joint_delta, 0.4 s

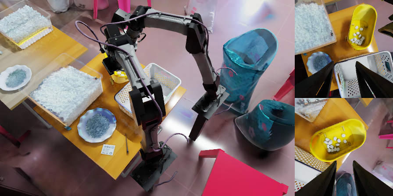R joints 21 119 116 -67 7 -25, 450 -73 199, 36 2 -93, 67 -70 24, 36. L joints -25 97 97 -65 -6 -12, 368 78 244, 41 -8 -91, -20 -98 -1, 49. Camera -156 429 961, 36 -39 -84, -74 -68 0

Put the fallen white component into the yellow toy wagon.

R502485508493499503501 L500500500500500500501
